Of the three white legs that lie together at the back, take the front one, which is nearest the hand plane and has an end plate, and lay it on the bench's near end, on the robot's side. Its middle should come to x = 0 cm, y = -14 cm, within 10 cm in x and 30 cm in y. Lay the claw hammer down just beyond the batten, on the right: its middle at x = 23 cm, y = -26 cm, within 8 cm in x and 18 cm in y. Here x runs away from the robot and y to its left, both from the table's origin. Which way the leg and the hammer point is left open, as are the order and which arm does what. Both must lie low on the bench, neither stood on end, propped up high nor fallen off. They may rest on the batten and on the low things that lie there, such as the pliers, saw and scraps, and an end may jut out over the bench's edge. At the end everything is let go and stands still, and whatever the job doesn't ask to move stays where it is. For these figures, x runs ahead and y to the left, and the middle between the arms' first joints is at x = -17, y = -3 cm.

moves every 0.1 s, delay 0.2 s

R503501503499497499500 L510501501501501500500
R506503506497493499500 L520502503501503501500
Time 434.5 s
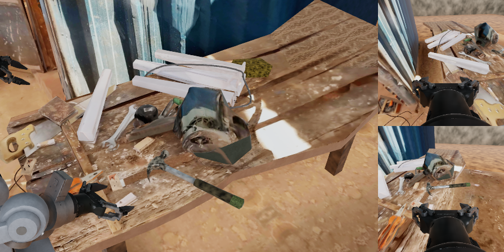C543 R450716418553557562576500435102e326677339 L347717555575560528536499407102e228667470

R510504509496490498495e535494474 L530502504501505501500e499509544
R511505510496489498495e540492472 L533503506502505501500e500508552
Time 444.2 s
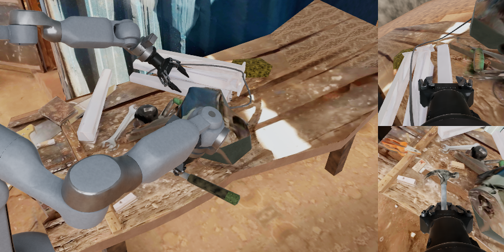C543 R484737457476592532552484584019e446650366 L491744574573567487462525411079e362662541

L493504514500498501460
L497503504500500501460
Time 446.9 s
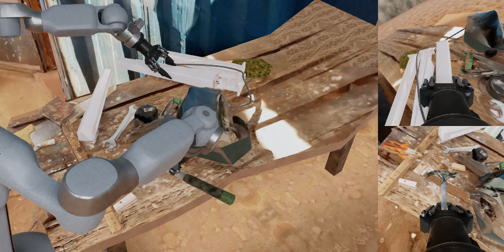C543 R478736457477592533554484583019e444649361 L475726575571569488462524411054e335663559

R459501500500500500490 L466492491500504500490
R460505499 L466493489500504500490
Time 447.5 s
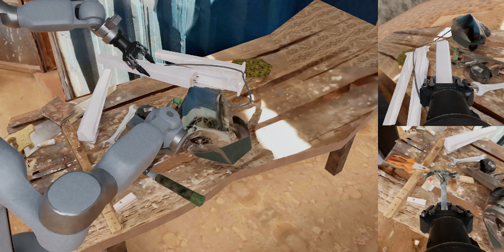C543 R457738457478591535555483581019e439648352 L455722571571569483456524413054e313662566

R496517499 L470497479500505500490
R498512500 L471499476500506500490
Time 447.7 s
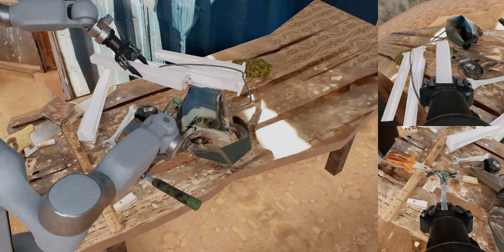C543 R457743457478591534555483582019e439649352 L448721568570569481453524415054e307662567

R498512499 L472499475501506499490
R497509499 L472500474500506500490
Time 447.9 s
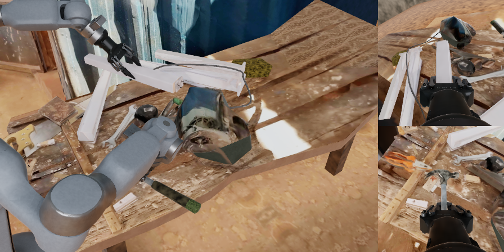C543 R457745457478591534555483581019e439650353 L443721564569569478450524417054e301661567

R497505500 L474501473500506500490
R497503500500500500527 L475500472500506500490e478500497
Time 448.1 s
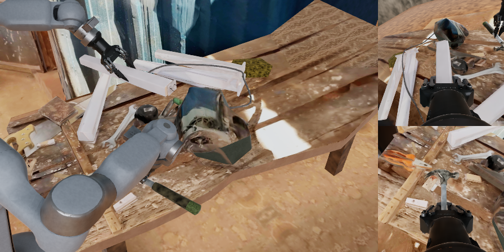C543 R457746457478591534556483581019e439650353 L438721560569569477448524418054e297660567

R497503500500500500527 L474502472500506500490e478500497
R497502499499500500523 L475501471500506500490
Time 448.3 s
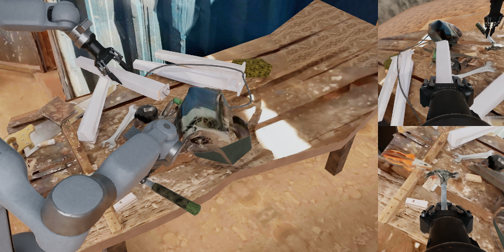C543 R457746457478591534556483581020e439651353 L433720555568569474444524421054e293659567

R498503497499500500507 L476501471500505500490
R498491496 L478501469500505500490
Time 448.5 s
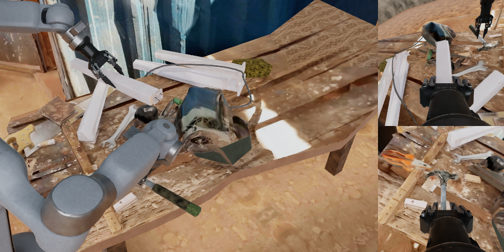C543 R457746457478591535556483581043e439651353 L427721549566569470440524423054e287658566

R499479495 L479501469500505500490
R503468493500500500507 L480502468500505500490
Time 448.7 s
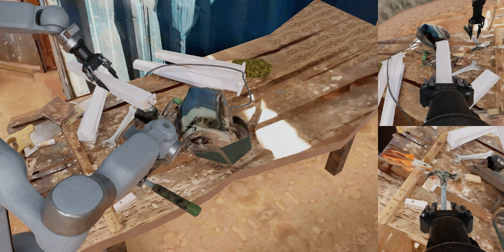C543 R456746457478591534555483582044e439650352 L423721543565569468438525425054e284657566

R506465493500501499507 L479503467500505500490
R510467489500501499508 L480503465500506501490
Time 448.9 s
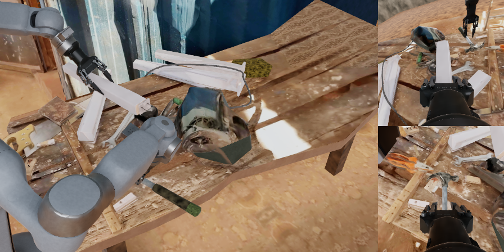C543 R456740456477591534555484582046e438648351 L419720537565569466436525427054e281656566

R512468486 L481502465500505501490
R516470483500500500506 L483503466500505500490
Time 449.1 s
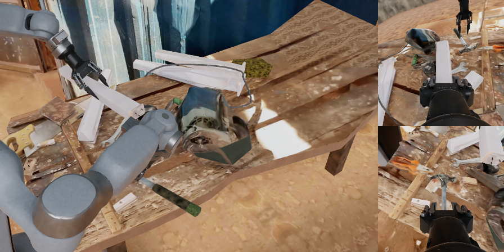C543 R457733454477591534555484582051e437646349 L415721531563569464433525430054e279655566

R516470483 L483504466500505500490
R517473483500501499506 L484504465500504500490e493505496
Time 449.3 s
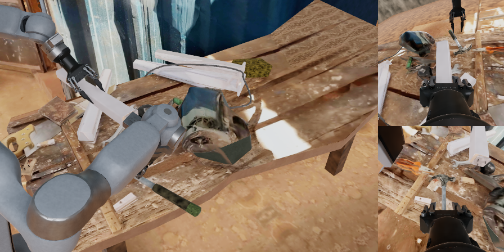C543 R459727450477591533555484582054e437643347 L412721524562569462431525432054e277654565

R516476484 L484503465500504501490e494506496
R510486491 L485502464500504501490
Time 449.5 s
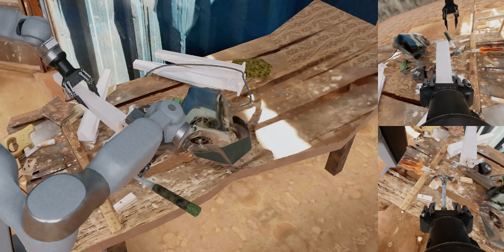C543 R462722447477591533555484582057e436641345 L410721518561569460429525434054e276655565

R506495497 L486501464500504500490
L484503463500505500490
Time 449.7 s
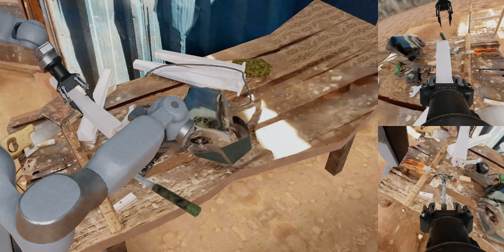C543 R465718445478592534555483582059e435640344 L407721512560569459427525436054e275656564

L484503463499505500490
L485502464499504500490
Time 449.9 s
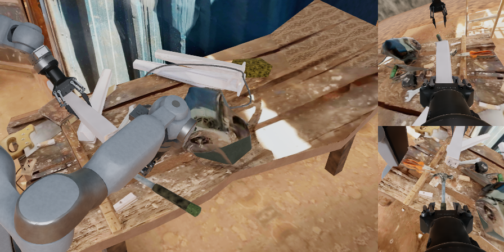C543 R465718445478592534555483582059e435640344 L404722505558569457425525438054e275656564

L484503465500504501490
L484503464500505501490
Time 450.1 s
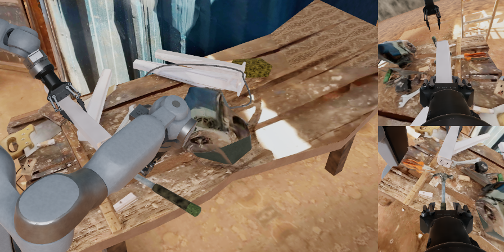C543 R465718445478592534555483582059e435640344 L402722498558568455424525440054e275657563

L484502463500505500490
L484503464500504500490
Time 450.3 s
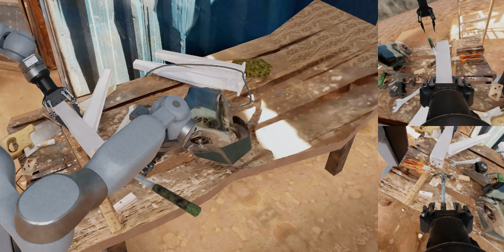C543 R465718445478592534555483582059e435640344 L399722491556569454422525443054e275658563

Re500493499 L484502463499504500490
Re501492499 L484503463499505500490
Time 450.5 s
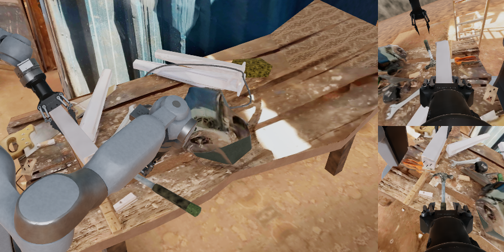C543 R465718445478592534555483582059e435639344 L396723485555569452420525445054e276660563

L484504464500505501490
L484512468500504501490
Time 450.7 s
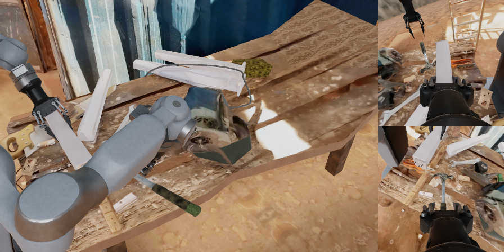C543 R465718445478592534555483582059e435639344 L394723478553568450419525447054e277662562

L485518470499503500490
L486528478
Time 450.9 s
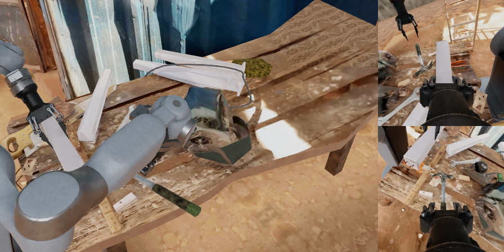C543 R465718445478592534555483582059e435638344 L391724472552569449417525450054e278665561

L490532485
L492535493
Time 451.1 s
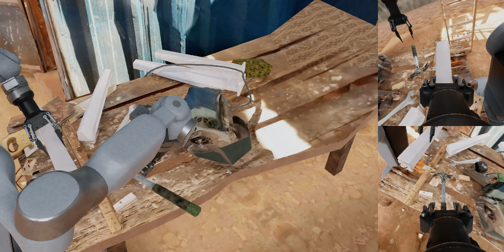C543 R465718445478592534555483582059e435638344 L389729467551568448417525451054e278667560

L493534495
Re500494499 L495521497500501501527
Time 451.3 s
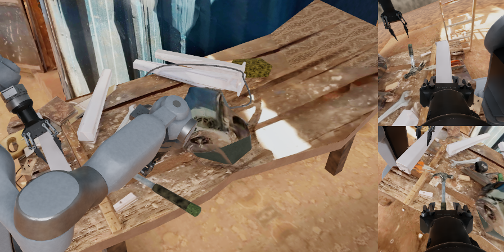C543 R465718445478592534555483582059e435638344 L388736466551568448417525451054e278669558

Re500494499 L497509499500501501527
L497504500501500501524
